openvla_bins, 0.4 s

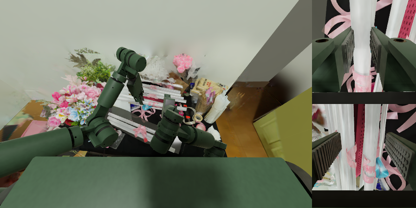R 55 3 625, 1 -9 100, -14 99 9, 58. L -98 -16 688, 10 53 84, 18 -84 51, 19. Base. Head 0 51. Camera 676, 0 -62 -78

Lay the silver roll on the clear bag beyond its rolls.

128 128 128 128 128 128 178 89 179 132 125 126 158 0 128 128 128 128 128
